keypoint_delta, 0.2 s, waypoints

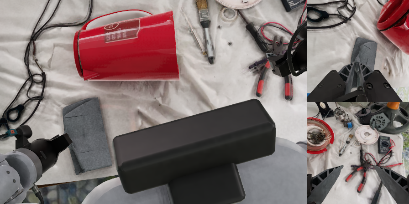R 286 827 292, -24 84 49, 87 -3 49, 78. L -207 938 94, 27 88 40, 81 -43 40, 9. Camera 985, 0 98 20, 100 0 0

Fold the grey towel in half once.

L497504500511495506489506495
